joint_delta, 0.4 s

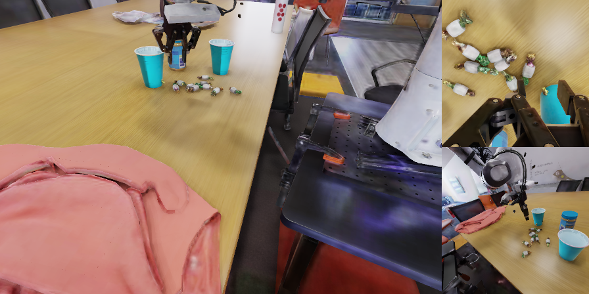R joints 20 34 -25 -116 18 155 20, 633 -75 118, 14 -11 -98, 60 80 -1, 41. Camera 189 584 378, 31 -74 -60, -90 -43 5

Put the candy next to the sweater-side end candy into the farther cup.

R486613508574540536574499
